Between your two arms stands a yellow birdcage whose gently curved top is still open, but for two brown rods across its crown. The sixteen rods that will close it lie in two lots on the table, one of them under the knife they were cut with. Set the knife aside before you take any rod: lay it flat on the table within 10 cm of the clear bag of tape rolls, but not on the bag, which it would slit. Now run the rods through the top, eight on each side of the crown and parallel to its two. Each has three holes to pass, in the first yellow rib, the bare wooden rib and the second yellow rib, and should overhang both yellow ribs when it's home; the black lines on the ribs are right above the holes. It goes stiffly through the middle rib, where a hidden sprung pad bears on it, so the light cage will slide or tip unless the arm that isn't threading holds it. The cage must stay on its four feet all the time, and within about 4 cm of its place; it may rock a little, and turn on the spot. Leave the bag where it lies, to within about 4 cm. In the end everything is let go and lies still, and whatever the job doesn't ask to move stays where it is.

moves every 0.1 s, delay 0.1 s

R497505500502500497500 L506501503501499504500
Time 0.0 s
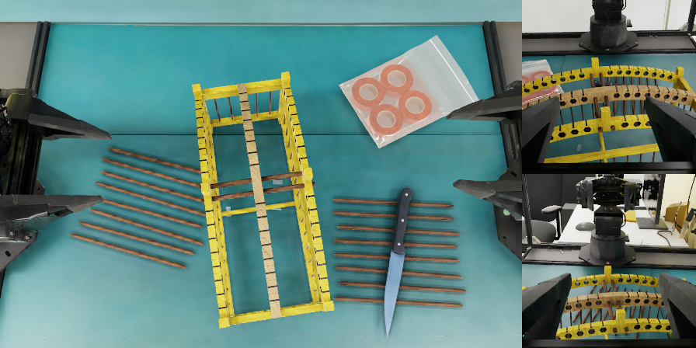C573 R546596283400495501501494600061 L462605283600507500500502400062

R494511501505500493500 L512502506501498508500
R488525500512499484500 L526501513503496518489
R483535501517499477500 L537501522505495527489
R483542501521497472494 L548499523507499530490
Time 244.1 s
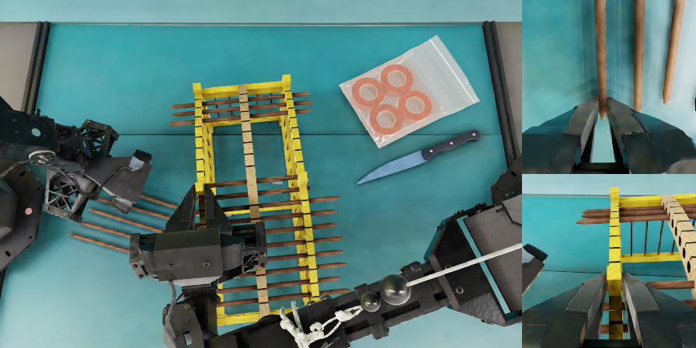C573 R482632285490531595599503510009 L433676299500600501470501405004

R500512500 L481461503500494501497
R500512500 L483453502500488501497
R500512500 L486443503500481501497
R500512500 L487437505500475500497
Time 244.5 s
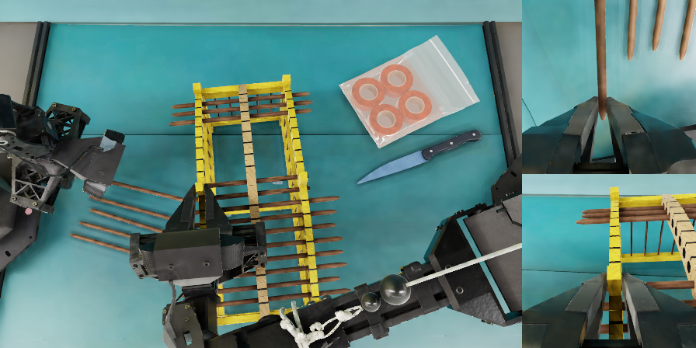C573 R482632285490531595599503510009 L427662299499600501478501402004

R500512500 L490443505500476500497
R500512500 L492451504500478500497
R500512500 L504466505500486500497
R500512500 L514477506500493500497
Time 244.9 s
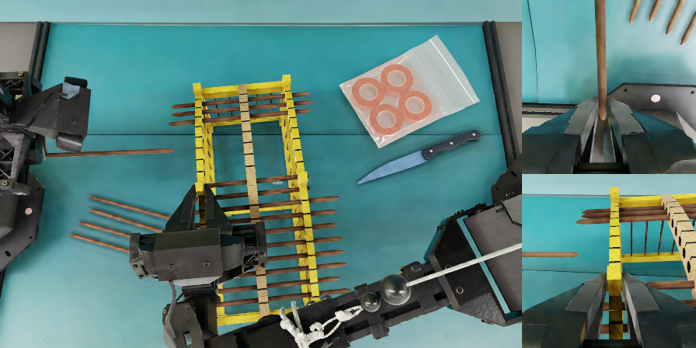C573 R482632285490531595599503510009 L424644300499600501506501400004

R501513500 L517488506
R500512500 L517493505
R500512500 L511496503
R500513500 L507498502
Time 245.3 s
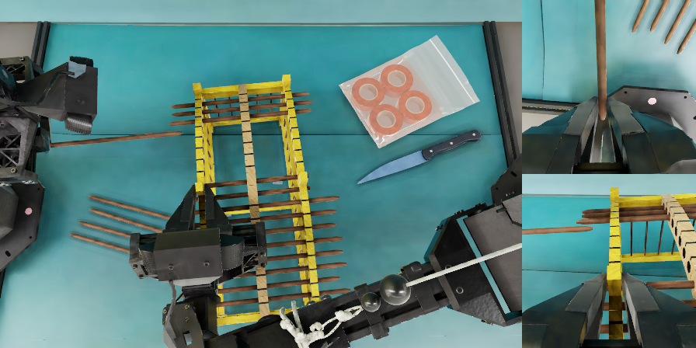C573 R482632285490531595599503510009 L428640302499600501510501400004

R500512500 L504499501
R500512500 L503498501
R500512500 L503499501
R500512500 L503498501
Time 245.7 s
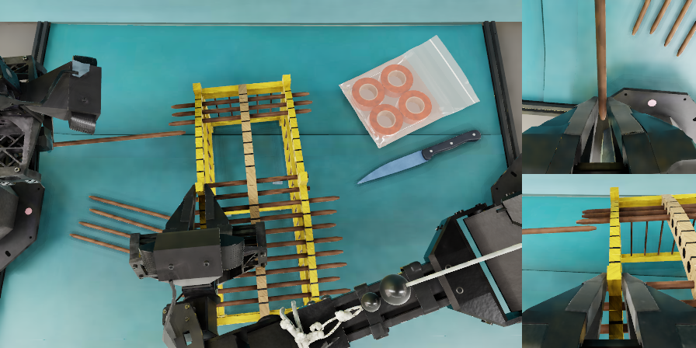C573 R482632285490531595599503510009 L429640302499600501510501400004

R500512500 L502499501
R500512500
R501512500
R500512500
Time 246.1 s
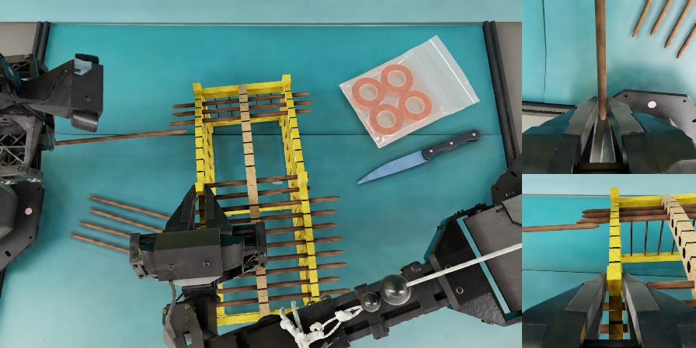C573 R482632285490531595599503510009 L429639302499600501510501401004

R500512500
R500512499
R500512500
R500512500
R500512499 L501500500
R500512500 L503500500
R500512500 L505500500
R500512500 L507499501
R500512500 L507500501
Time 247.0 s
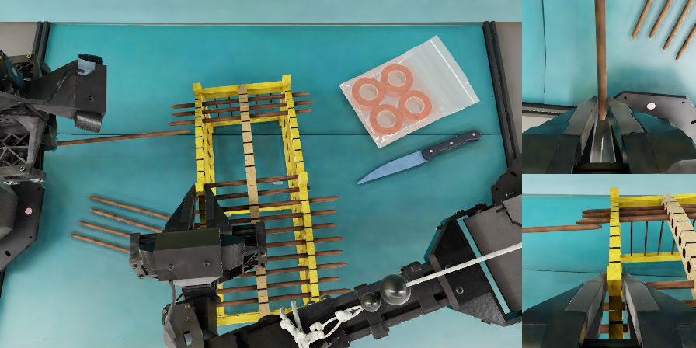C573 R482632285490531595599503510009 L430639302499600500510501401004

R500512499 L507500501
R500512500 L507500501
R500513499 L507499501
R500512500 L507499501
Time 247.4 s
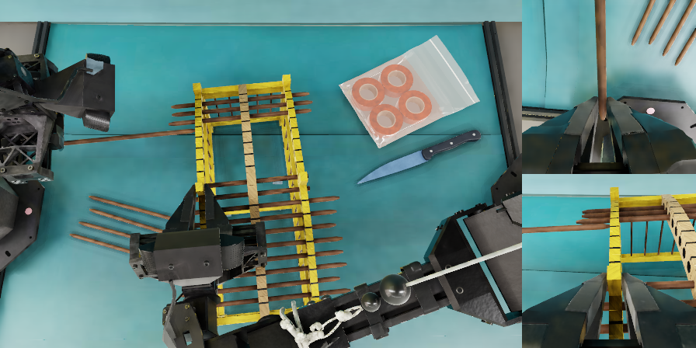C573 R482632285490531595599503510009 L433639303499600500510501401004

R500512500 L507499501
R500512500 L504500501
R500512500 L502500500
R500512500
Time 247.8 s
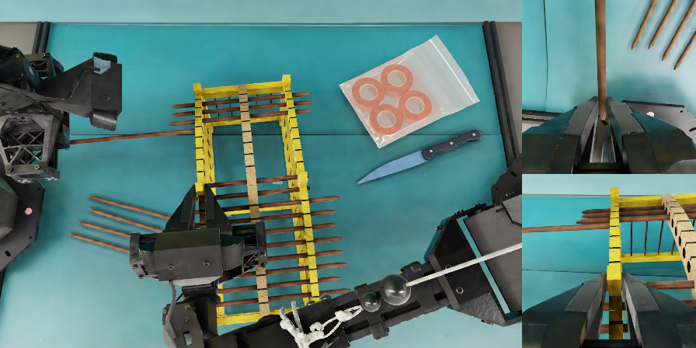C573 R482632285490531595599503510009 L434639303499600500510501401004

R500512500
R501512500
R500512500
R500513500
R500512500
R500513500
R500513500
R500512500
R500512501
R500512500
R500512500 L507500501
R500512500 L514500501
R500512500 L521500502
R500512500 L525499502500501501497
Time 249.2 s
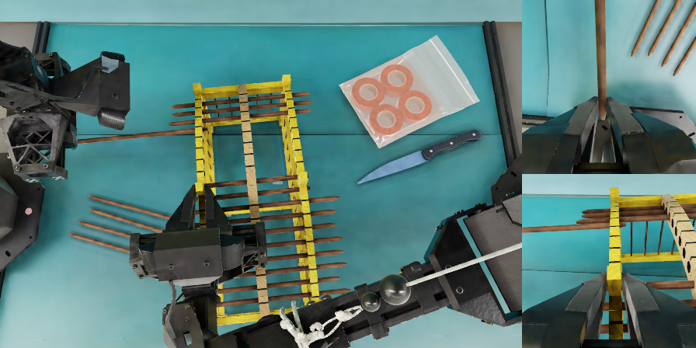C573 R482632285490531595599503510009 L437639303499600501510501401004

R500512500 L526499503
R500511500 L526499503
R500512500 L520500502
R500512500 L515500502
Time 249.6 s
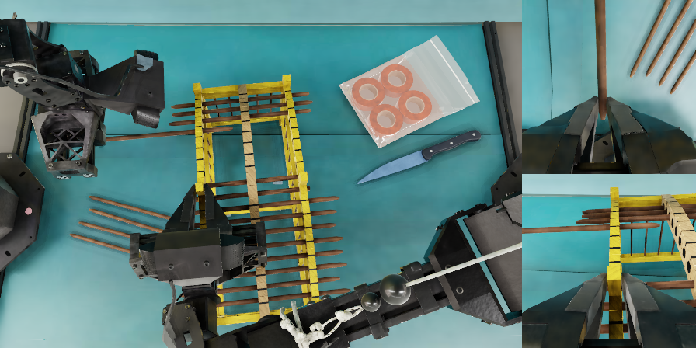C573 R482632285490531595599503510009 L446639304498600500509501400004

R500512500 L511500501
R500512500 L510500501
R500512500 L508500501
R500512500 L507500501
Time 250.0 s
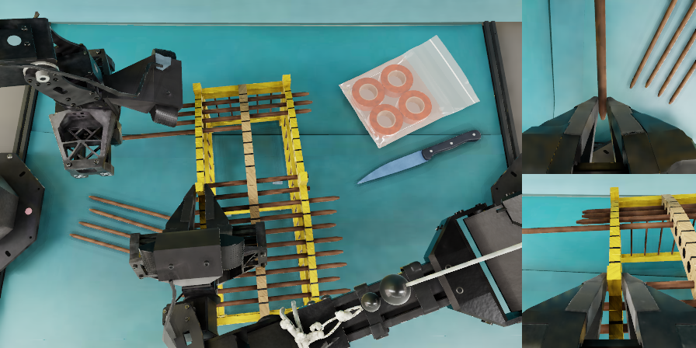C573 R482632285490531595599503510009 L450639304498600501509501400004

R500512500 L505500500
R500512500 L503499500
R500511500 L502499500
R500512499
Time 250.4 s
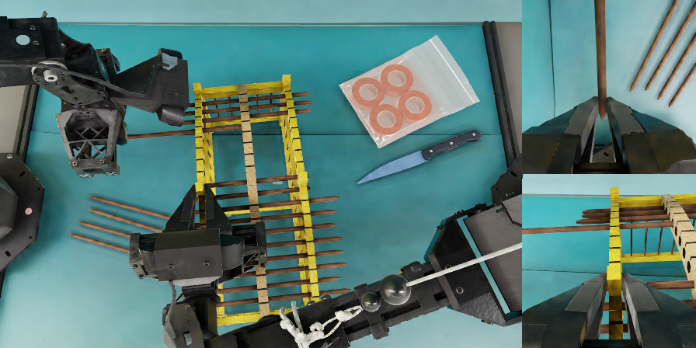C573 R482632285490531595599503510009 L452639304498600501509501400004

R500511500
R500512500
R500512500
R500512500
R500512500
R500512499
R500512500
R500512500
R501513500
R500512500
R500513499 L506499501
R500512500 L512500501
R500512500 L519499501500499501497
R500512499 L523501502
R500512500 L523502502
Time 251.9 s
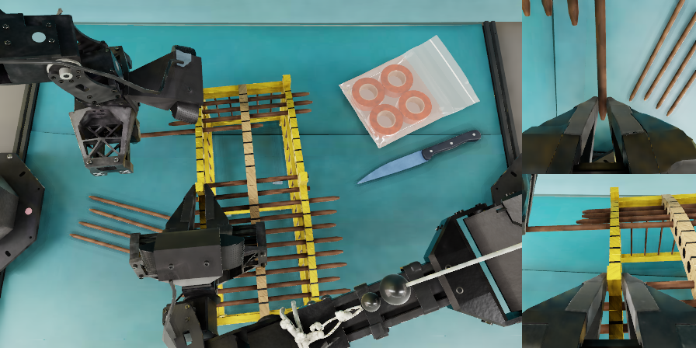C573 R482632285490531595599503510009 L457639305499600501510501400005

R500512500 L522502502
R500512500 L517501501
R500512500 L512501501
R500511500 L509501501
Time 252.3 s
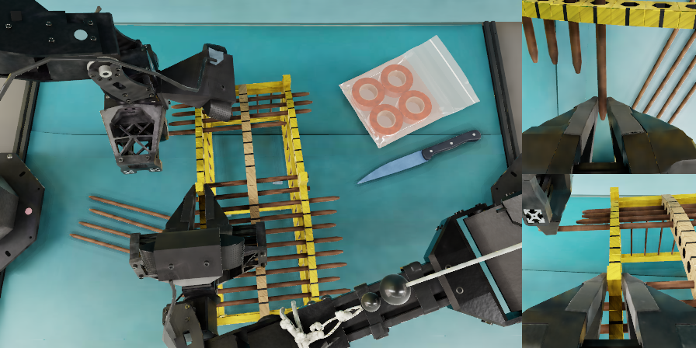C573 R482632285490531595599503510009 L465639306498600501510501400005

R500512500 L508501501
R500512500 L506501501
R500512500 L505500501
R500512500 L502500500
